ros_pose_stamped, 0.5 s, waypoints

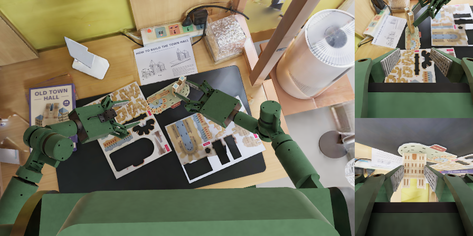R 469 -17 53, 57 71 -42, -79 61 -4, 48. L 369 153 108, 37 -57 -73, -89 -45 -10, 69. Camera 69 10 1160, 26 -1 -97, -2 -100 0
right_pose: {position: {x: 0.4691, y: -0.0175, z: 0.0530}, orientation: {x: -0.379, y: 0.753, z: 0.222, w: 0.491}}
right_gripper: {position: 0.0476}
left_pose: {position: {x: 0.3691, y: 0.1533, z: 0.1079}, orientation: {x: 0.784, y: -0.503, z: 0.333, w: 0.149}}
left_gripper: {position: 0.0694}

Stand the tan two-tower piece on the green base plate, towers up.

right_pose: {position: {x: 0.4689, y: -0.0174, z: 0.0529}, orientation: {x: -0.381, y: 0.754, z: 0.219, w: 0.489}}
right_gripper: {position: 0.0796}
left_pose: {position: {x: 0.3693, y: 0.1533, z: 0.1080}, orientation: {x: 0.783, y: -0.503, z: 0.333, w: 0.149}}
left_gripper: {position: 0.0713}
